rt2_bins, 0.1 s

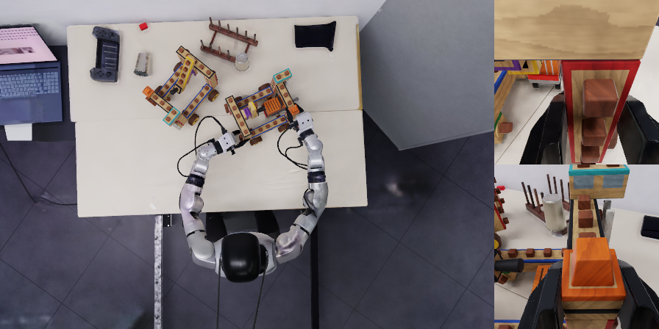R 494 -213 183, 90 35 -26, 36 -93 -1, 31. L 415 -35 126, 34 -90 -26, -93 -36 1, 31. Camera 240 -24 1505, 5 -1 -100, -9 -100 0

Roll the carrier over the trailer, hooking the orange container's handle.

0 129 125 128 128 128 128 255 129 126 128 128 128 128 255
